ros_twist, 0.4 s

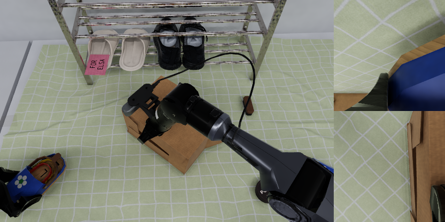R 348 78 162, 24 27 -93, 74 -67 0, 0. L 222 433 67, 43 -44 -78, 71 70 -1, 86. Camera 6 50 777, 54 -2 -84, -3 -100 0

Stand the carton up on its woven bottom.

right_twist: {linear: {x: -0.071, y: 0.073, z: -0.006}, angular: {x: -0.13, y: -0.21, z: 0.00}}
right_gripper: {position: 0.000}
left_twist: {linear: {x: 0.000, y: 0.000, z: 0.000}, angular: {x: 0.00, y: 0.00, z: 0.00}}
left_gripper: {position: 0.046}
